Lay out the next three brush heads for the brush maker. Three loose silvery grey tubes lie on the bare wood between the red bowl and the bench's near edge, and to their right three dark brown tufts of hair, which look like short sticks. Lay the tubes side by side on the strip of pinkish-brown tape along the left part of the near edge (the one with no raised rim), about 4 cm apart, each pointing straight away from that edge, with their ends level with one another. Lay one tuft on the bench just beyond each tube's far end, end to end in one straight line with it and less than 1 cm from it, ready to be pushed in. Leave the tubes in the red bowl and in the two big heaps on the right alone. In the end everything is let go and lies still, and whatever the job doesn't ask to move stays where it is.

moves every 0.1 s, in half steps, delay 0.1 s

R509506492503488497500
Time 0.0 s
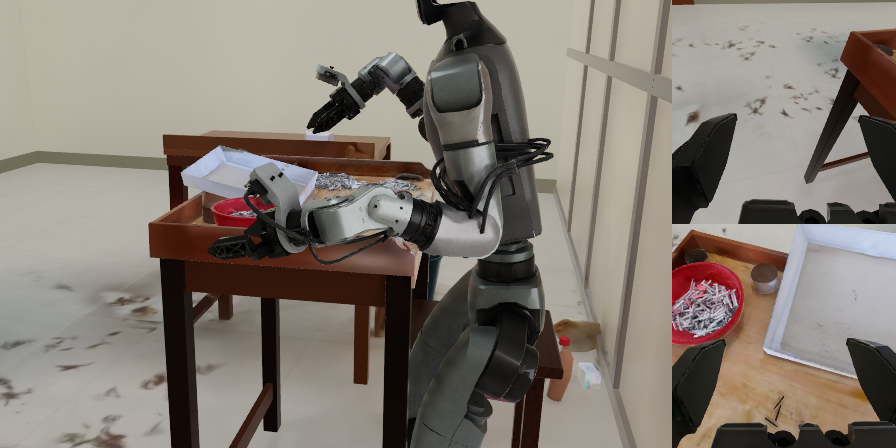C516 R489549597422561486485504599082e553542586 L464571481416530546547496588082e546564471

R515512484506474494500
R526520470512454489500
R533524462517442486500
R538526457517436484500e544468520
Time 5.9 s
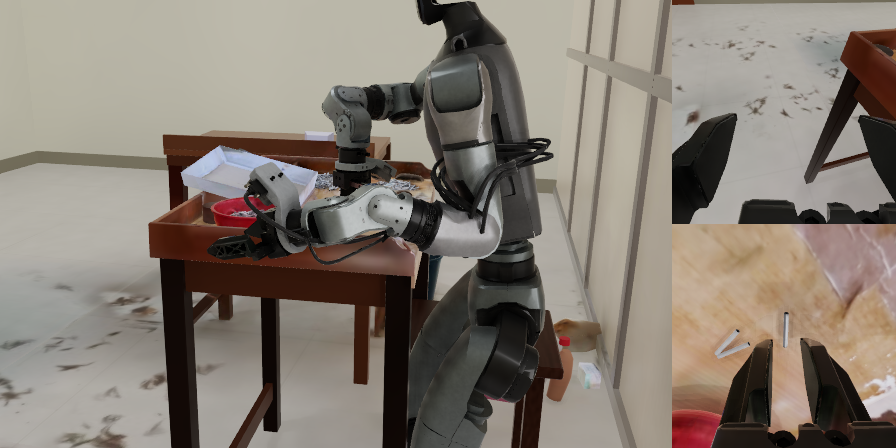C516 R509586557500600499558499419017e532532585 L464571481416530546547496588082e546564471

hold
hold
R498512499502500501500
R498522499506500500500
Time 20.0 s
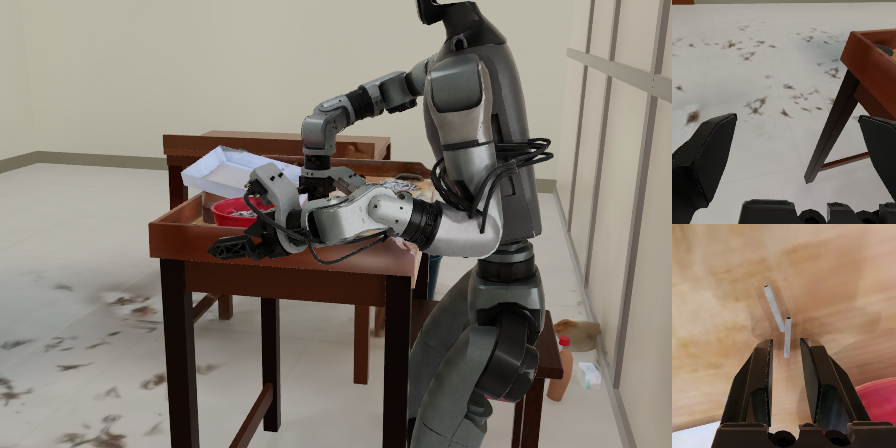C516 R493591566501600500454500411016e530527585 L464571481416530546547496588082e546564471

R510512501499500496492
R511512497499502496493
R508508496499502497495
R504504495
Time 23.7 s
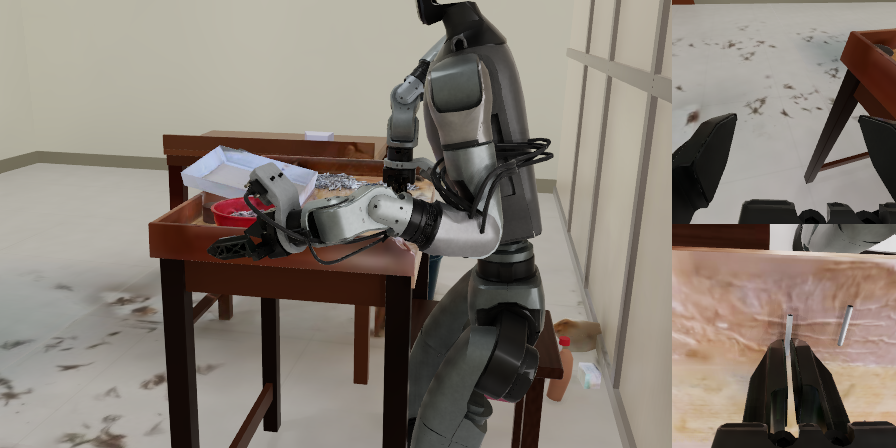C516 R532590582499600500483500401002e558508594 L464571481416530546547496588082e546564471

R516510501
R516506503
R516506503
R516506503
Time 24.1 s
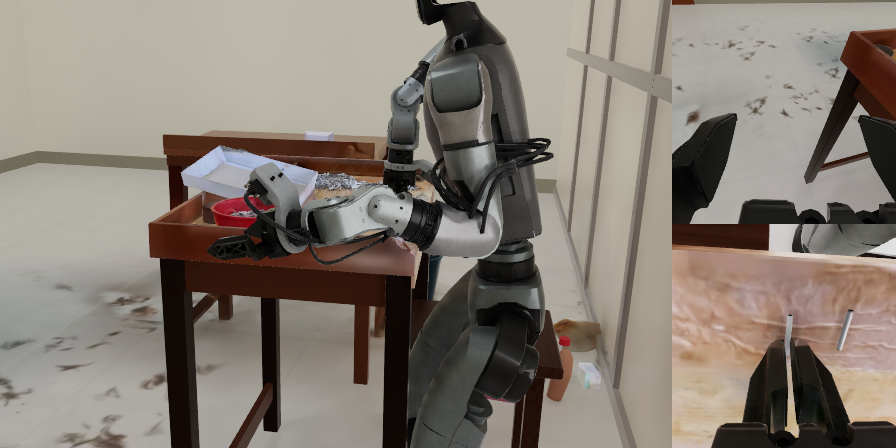C516 R533590581499600500484500401002e558509594 L464571481416530546547496588082e546564471

R516504503
R516504503
R516504503
R516504503
R516504503
R516504503
R512504502
R506502502
R506502502
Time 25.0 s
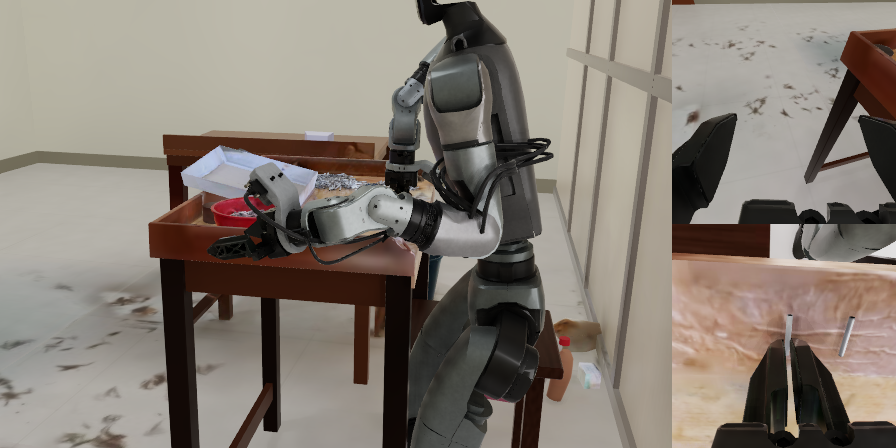C516 R534591581500600500484500401002e558509594 L464571481416530546547496588082e546564471

R506502500
R504502501
R504502501
R506502500
R504502499
R504502499
R506502500
R504502499
R504502499
R506502500499500497508
R504502499499500497508
R504502501501500498513
R506500502501500498510
R504496501501500498505
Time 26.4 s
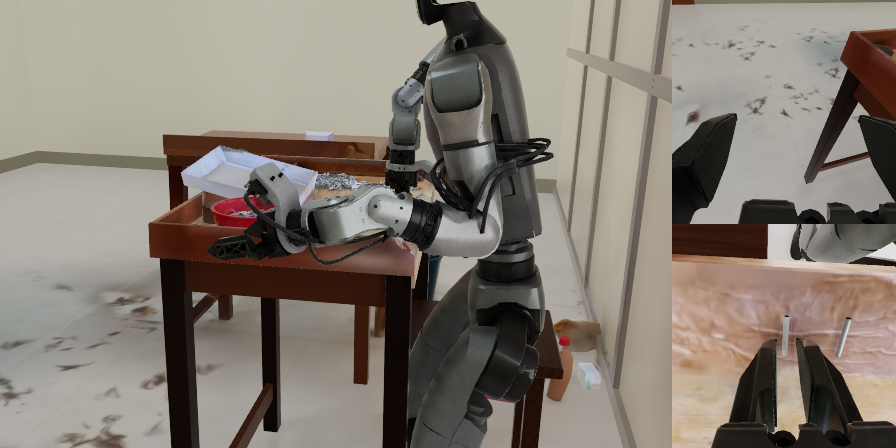C516 R534591581500600499484499401013e559509594 L464571481416530546547496588082e546564471

R504492501
R504484501
R501478498
R477472487
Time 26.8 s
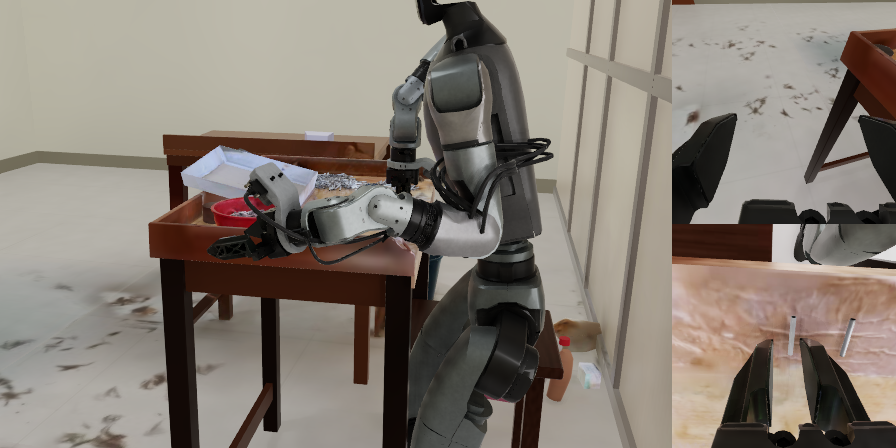C516 R534589582501600501484501401016e558508594 L464571481416530546547496588082e546564471

R455470476
R426476460
R410482453499500497500
R400488452
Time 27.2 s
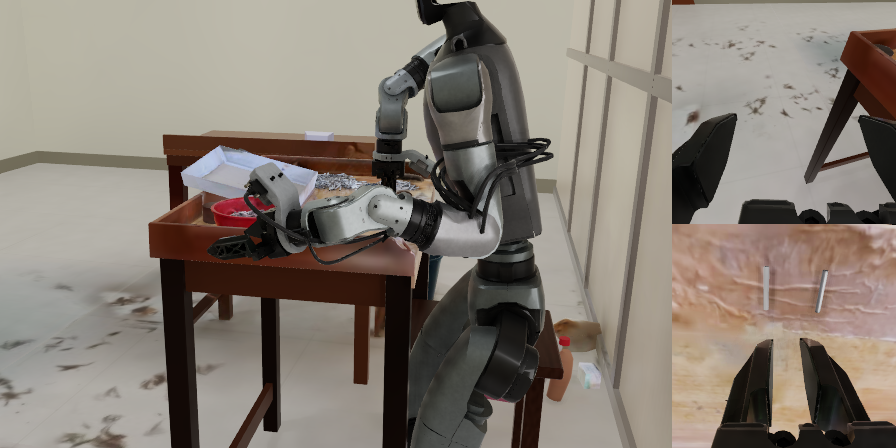C516 R524585577500600500485500401016e554511594 L464571481416530546547496588082e546564471

R400492456499500497500
R409498463
R418502468
R439510479
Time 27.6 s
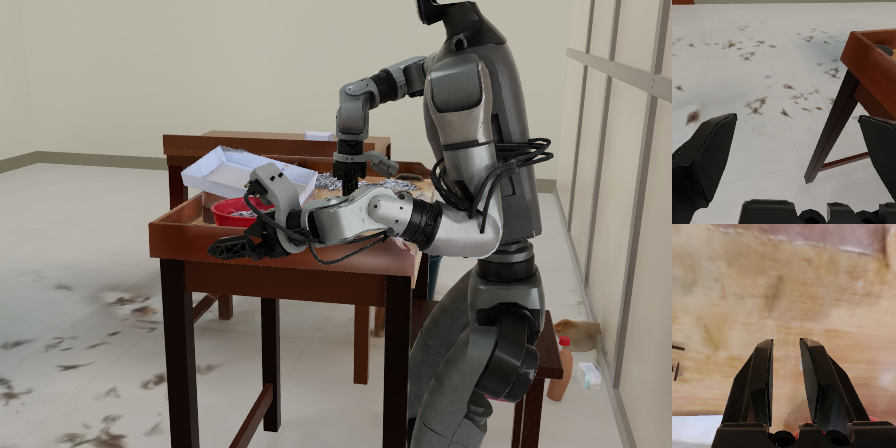C516 R506584568500600499487499401016e539520591 L464571481416530546547496588082e546564471

R456516486
R475510494
R484500499
R490494499
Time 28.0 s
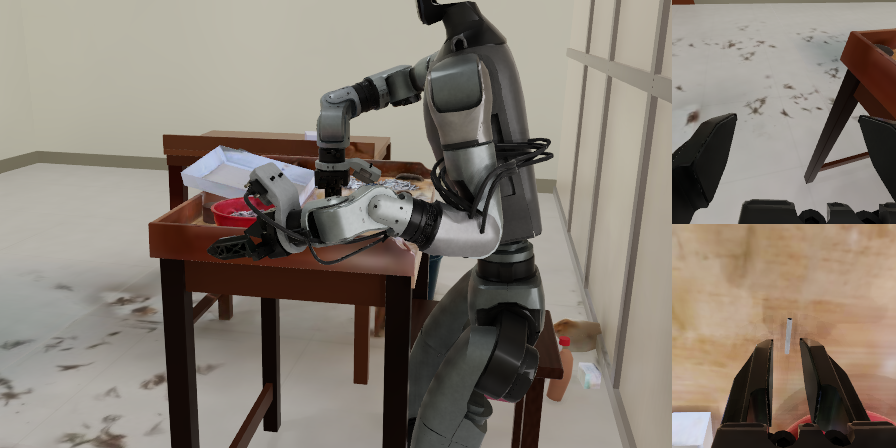C516 R500588566503600500485500401016e532524588 L464571481416530546547496588082e546564471

R491492495
R491492495
R491492495
R491492495
R491492495
R491492495
R491492495
R493494496
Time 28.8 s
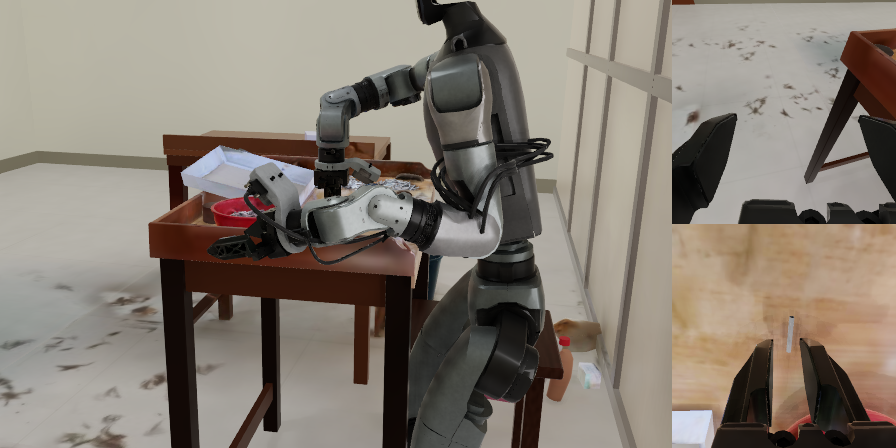C516 R500587566502600500485501401016e532524587 L464571481416530546547496588082e546564471

R495496494
R495496496
R495498496
R497498497
R497498497
R497498497
R497498497
R497498497
R497498497
R497498497
R497498497
R497498497
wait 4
R504508499500504500500
R508518500502510501500
R506522500502510501500
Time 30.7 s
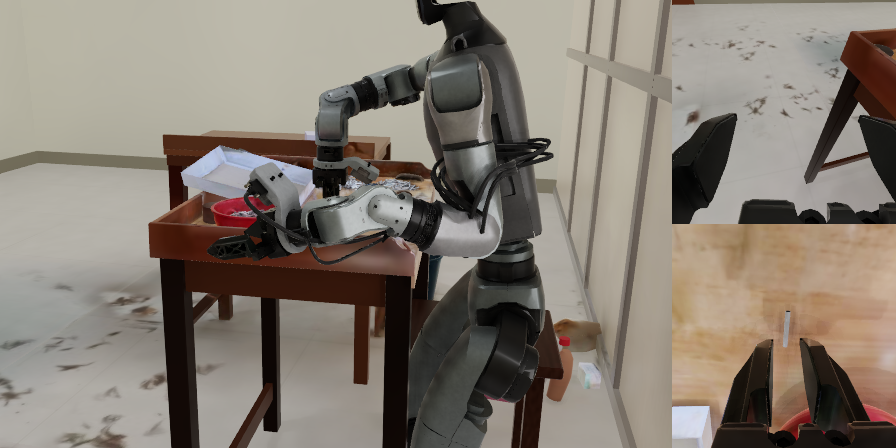C516 R500587566501600499484500401016e532524587 L464571481416530546547496588082e546564471

R503522503
R503520505
R506520506
R509516505501500496494
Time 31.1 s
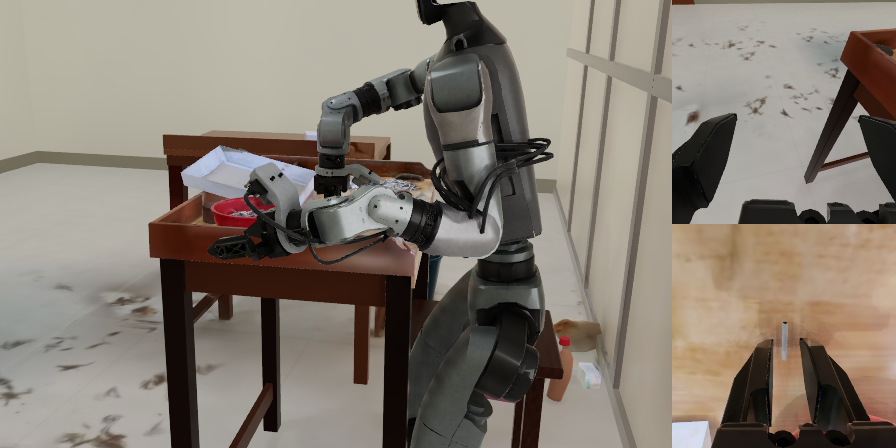C516 R500590565501600500481500402016e532526587 L464571481416530546547496588082e546564471

R509514505501500496494
R510512503501500496492
R510512501501500496493
R506508500501500498495
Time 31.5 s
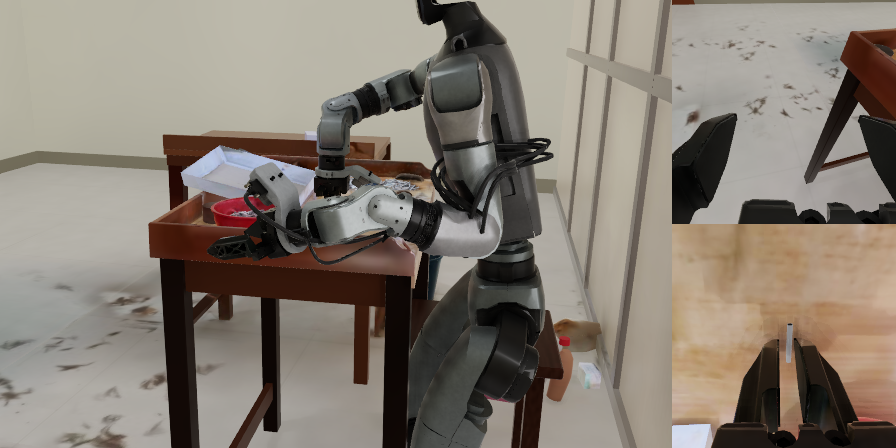C516 R500591566501600500481501402006e532526587 L464571481416530546547496588082e546564471

R505504497
R505492497
R505480497
R524470510
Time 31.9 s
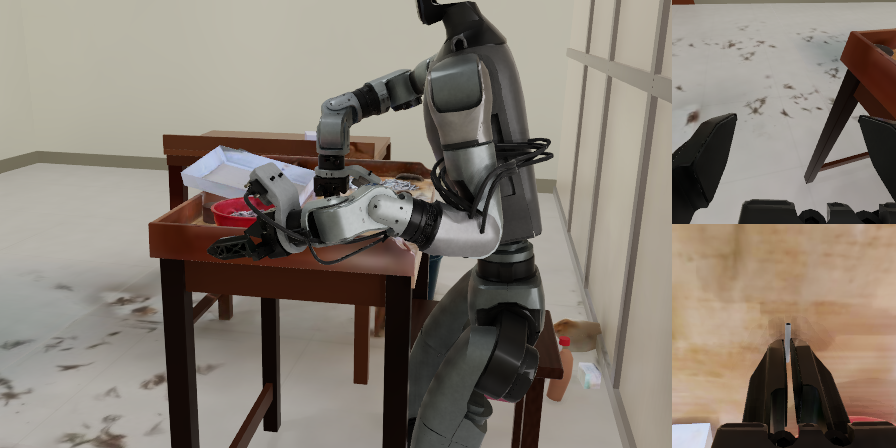C516 R500590566501600500481500402002e533525588 L464571481416530546547496588082e546564471

R540468525
R565474541
R580482546
R591490551
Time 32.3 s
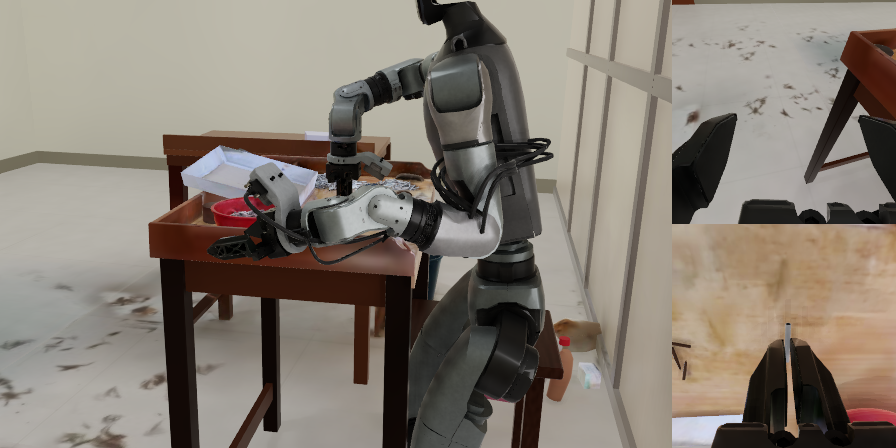C516 R508585572502600501479501402002e540520592 L464571481416530546547496588082e546564471

R588494553
R588500555
R585504556499496502500
R576512551
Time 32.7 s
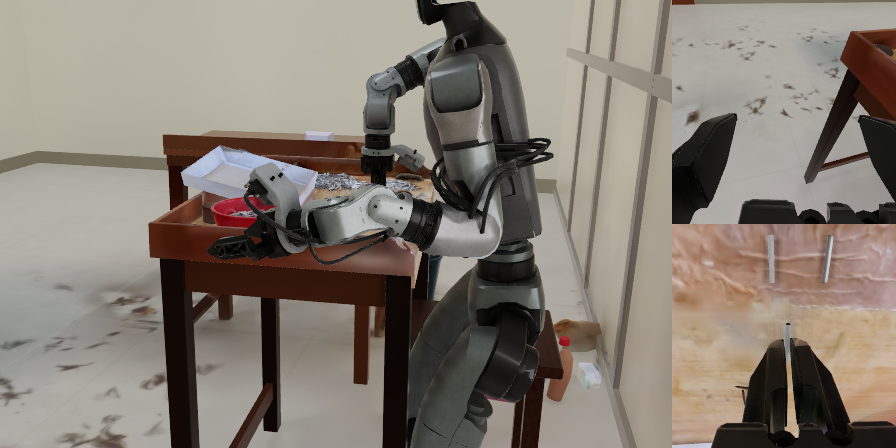C516 R524583582503600500479500402002e554510595 L464571481416530546547496588082e546564471

R569516547
R554526536
R545534531
R526530518
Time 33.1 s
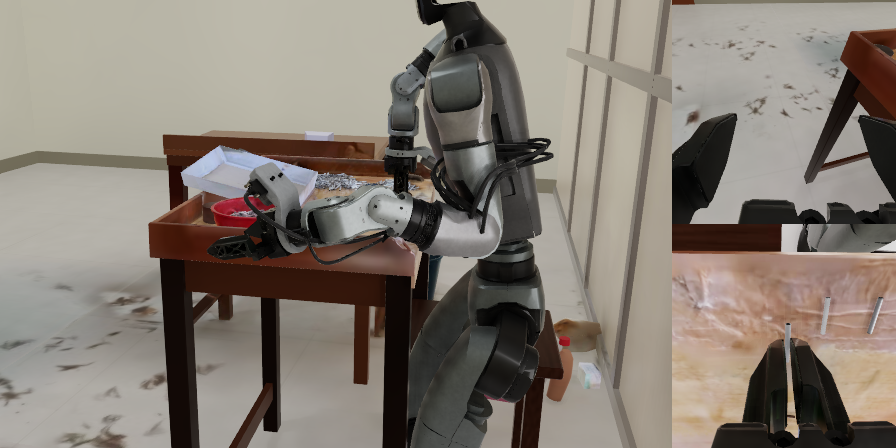C516 R534586589501600499480499402002e560503593 L464571481416530546547496588082e546564471

R521522513
R518512510
R519508508504502495500
R519506506504502495500
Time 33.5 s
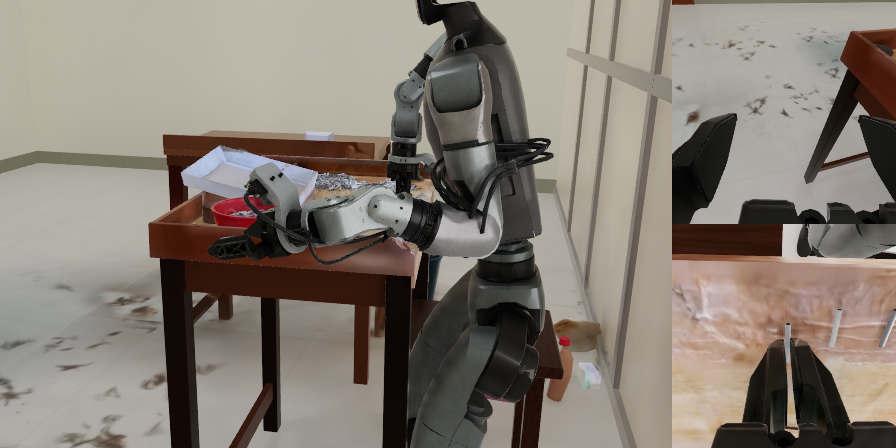C516 R535589590499600499481498402002e560505594 L464571481416530546547496588082e546564471

R519504506
R519504506
R519504506502502494500
R519504506502502494500
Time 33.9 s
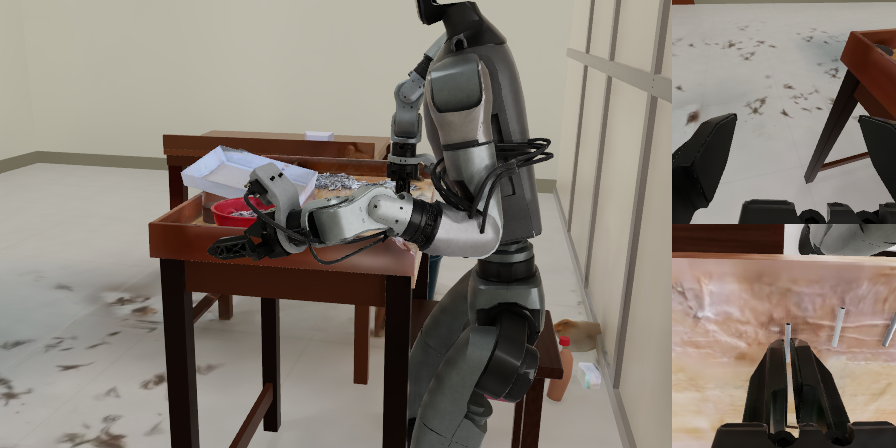C516 R535589590499600499481499402002e560505594 L464571481416530546547496588082e546564471

R519504506502502494500
R519504506
R519504506
R515504505
R513502504
R513502504
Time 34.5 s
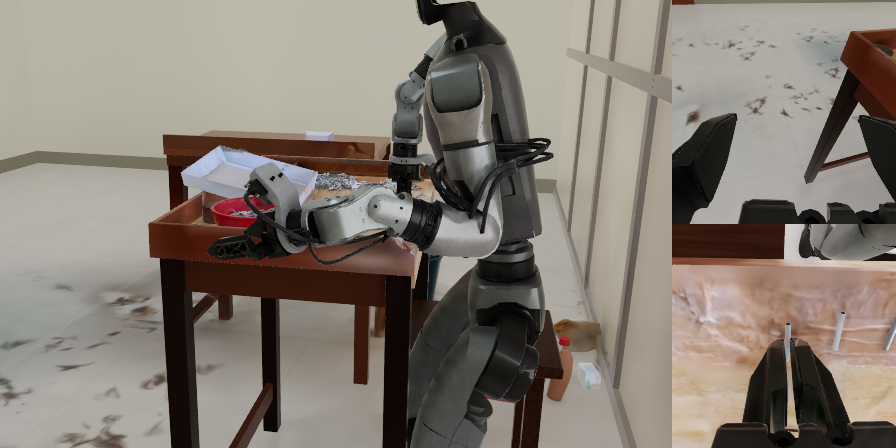C516 R536589590500600499480499402002e560505594 L464571481416530546547496588082e546564471

R513502504
R513502506
R513502506
R509502505
R510502503
R510502503
R508502502
R507502504
R507502504
R508502502
R506502502
R506502502
R508502502
R508502502
R506502502
R508502502
R508506502
R510510503
R509510505
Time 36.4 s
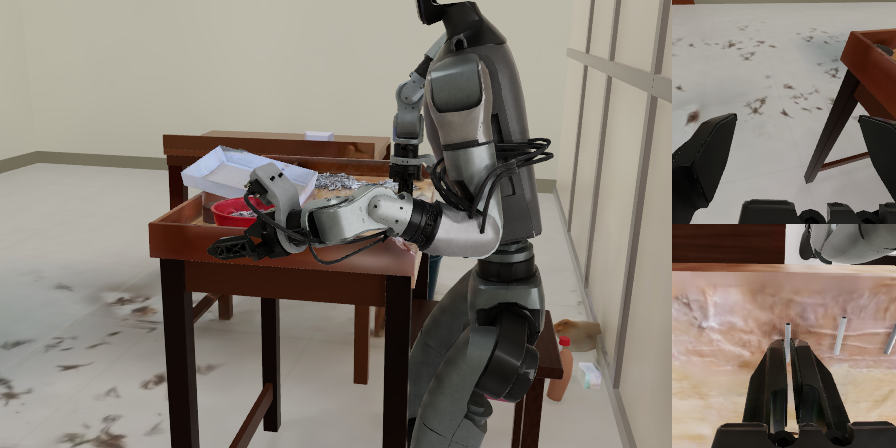C516 R537589590500600499480499402002e560505594 L464571481416530546547496588082e546564471

R507508504
R507506504
R508504502
R507504504
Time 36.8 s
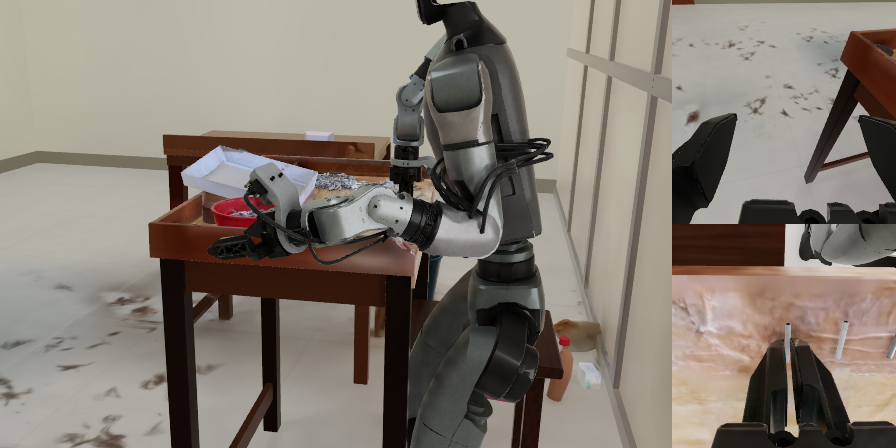C516 R537590591501600499480500402002e560505594 L464571481416530546547496588082e546564471

R508504502
R508504502
R506502502
R506502502
R506502502
R506502502
R506502502
R506502502
R506502502
R506502502
R508504502
R507504504
R504504501501500498508
R503504503501500498508
R504502501501500498513
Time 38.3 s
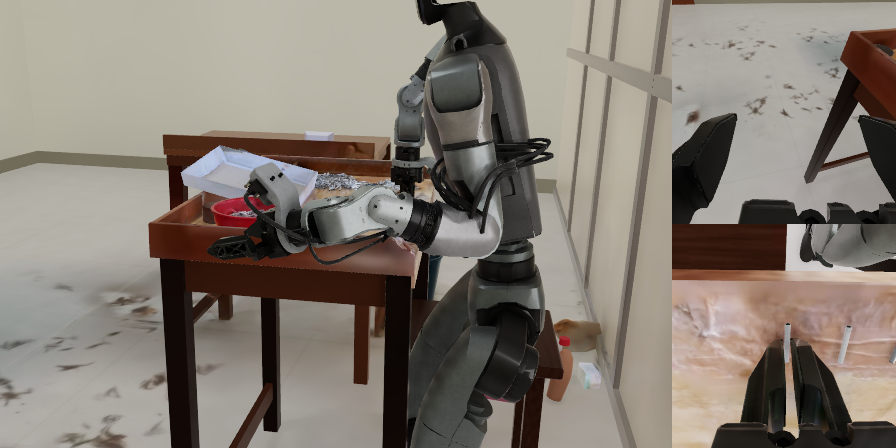C516 R537591591501600499480499402005e560506594 L464571481416530546547496588082e546564471

R503502503502500501510
R503496503503500499506
R504492501
R504484501
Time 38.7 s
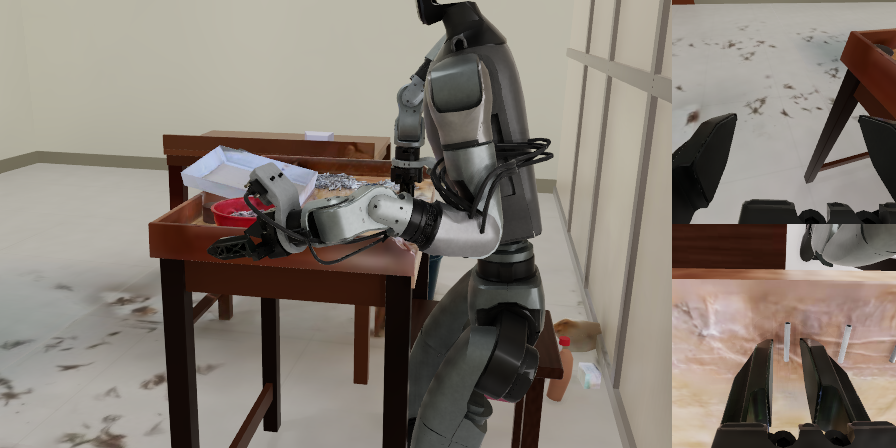C516 R537591591501600500480500402016e560505594 L464571481416530546547496588082e546564471

R501478503
R488476498497516501500
R478478497497530501500
R465480498497552501500
